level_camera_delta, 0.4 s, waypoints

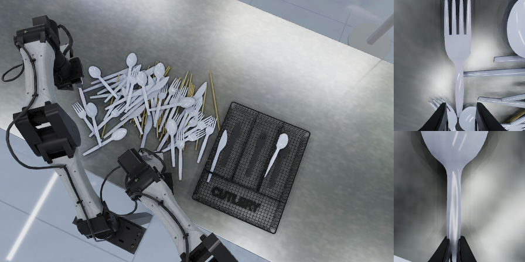R -117 984 53, 0 100 1, 99 0 12, 8. L -379 942 367, 3 99 -11, 95 0 33, 25. Camera 1002, 0 97 23, 100 0 0

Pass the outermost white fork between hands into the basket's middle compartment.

R519424502498512499492 L500500500500500500499
